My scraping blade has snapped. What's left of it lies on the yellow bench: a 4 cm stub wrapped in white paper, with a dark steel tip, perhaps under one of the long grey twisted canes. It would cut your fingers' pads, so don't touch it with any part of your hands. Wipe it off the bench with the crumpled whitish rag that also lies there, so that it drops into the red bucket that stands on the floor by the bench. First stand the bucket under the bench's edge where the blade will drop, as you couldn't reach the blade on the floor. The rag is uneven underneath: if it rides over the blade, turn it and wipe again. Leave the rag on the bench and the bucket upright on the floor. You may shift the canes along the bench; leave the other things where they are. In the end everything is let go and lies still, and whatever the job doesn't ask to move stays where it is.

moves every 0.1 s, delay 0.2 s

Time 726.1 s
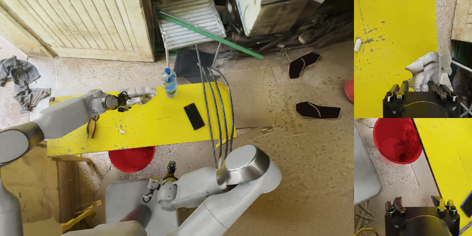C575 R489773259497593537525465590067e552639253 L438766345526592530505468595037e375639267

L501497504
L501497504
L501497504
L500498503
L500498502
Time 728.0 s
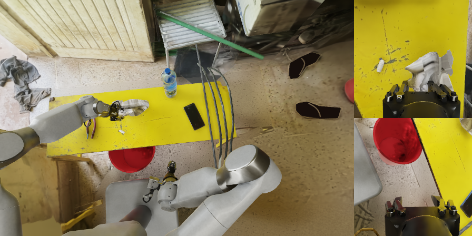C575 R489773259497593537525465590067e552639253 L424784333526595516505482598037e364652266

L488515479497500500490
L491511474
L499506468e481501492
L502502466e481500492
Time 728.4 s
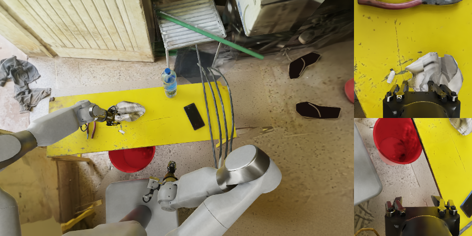C575 R489773259497593537525465590067e552639253 L418790326526596512504486599037e359655264

L506501466
L507501466
L505500467
L504500467
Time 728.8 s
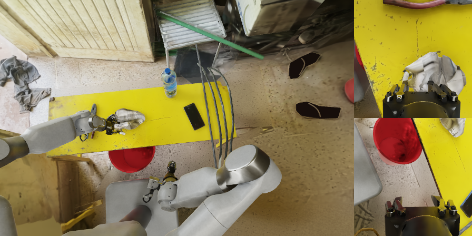C575 R489773259497593537525465590067e552639253 L419791315526596512504486599037e352654261

L503501467
L503501467
L503500466
L503500468
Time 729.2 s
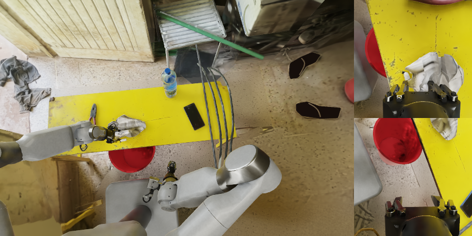C575 R489773259497593537525465590067e552639253 L420791303526596512505486599037e348653259

L502500478
L502500482
L501500483
L501501482
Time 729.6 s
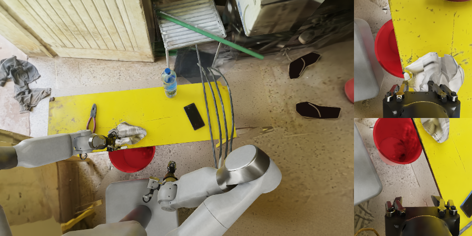C575 R489773259497593537525465590067e552639253 L421791294526596511505487599037e345653257

L500501485
L500501489
L500501490
L500501490
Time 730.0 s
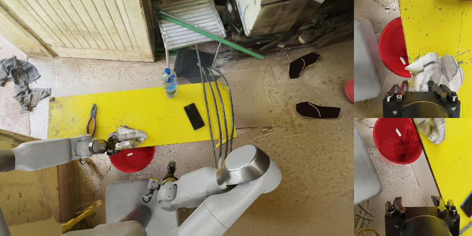C575 R489773259497593537525465590067e552639253 L421791289526596512505487599037e343652256

L500501489
L500501489
L500502489
L499502492
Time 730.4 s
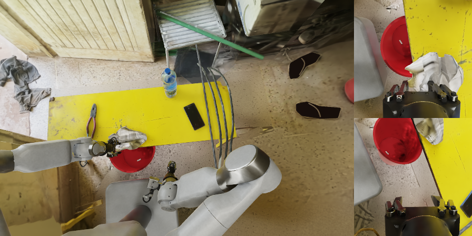C575 R489773259497593537525465590067e552639253 L422790286526596512505486599037e343652256

L499502494
L499501496
L499501496
L499501497
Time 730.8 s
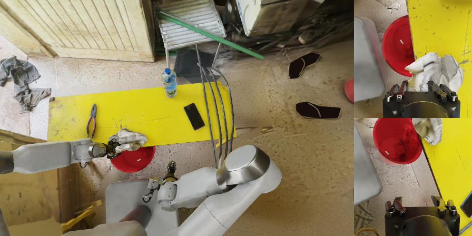C575 R489773259497593537525465590067e552639253 L422790285526596512505487599037e342653256

L499501498
L499501498
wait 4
L500496503
L499491507
L497489524
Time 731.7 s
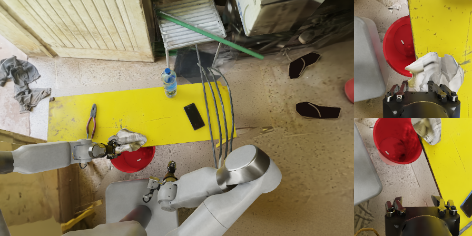C575 R489773259497593537525465590067e552639253 L422791284526596511505487599037e342653256

L495490538500500500490
L493493552
L492496559
L491499560
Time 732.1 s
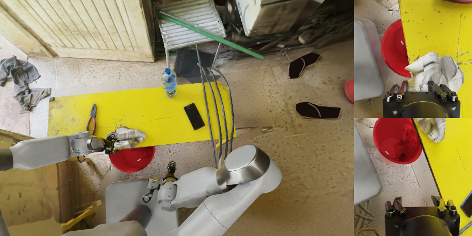C575 R489773259497593537525465590067e552639253 L420788291526596508505490599037e344651257

L491501559501499500490
L494504540
L497504525
L501504510
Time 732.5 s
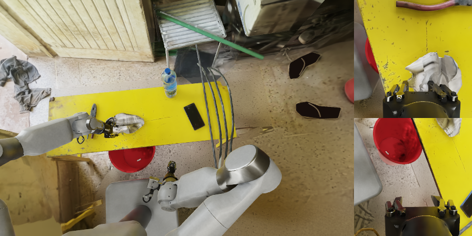C575 R489773259497593537525465590067e552639253 L417789312526596508505490599037e351652260

L501503507
L501501505
L502500503
L502499503
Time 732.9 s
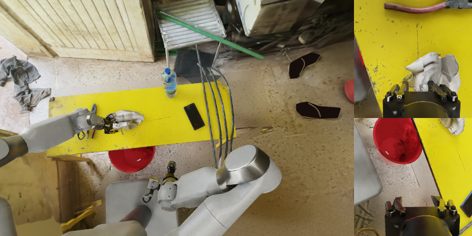C575 R489773259497593537525465590067e552639253 L416790316526596509504490599037e353654261

L502499503
L501499502
hold
hold
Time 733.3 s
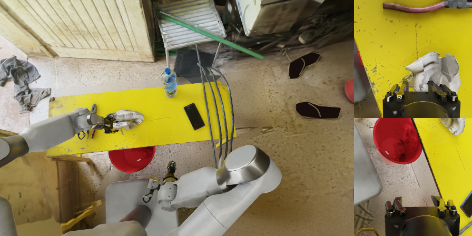C575 R489773259497593537525465590067e552639253 L416790317526596509505489599037e353654261

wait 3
L500499500500500500535
L500500500500500500535
L500500500500500500529
L500500500500500500511
